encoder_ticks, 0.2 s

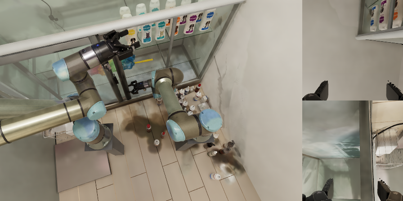R joints 99 19 58 -185 -18 -70, 538 178 297, -6 95 -30, -100 -6 1, 69. L joints 26 -130 147 -198 -86 -4, 296 43 1169, 50 -86 0, 86 50 -9, 87. Camera -210 6 1642, 41 -3 -91, -7 -100 0
3174,2259,2711,-62,1839,1257,69,2340,567,3725,-203,1068,2001,87

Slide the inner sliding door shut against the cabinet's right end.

3174,2260,2708,-56,1842,1252,68,2340,567,3725,-203,1068,2001,88
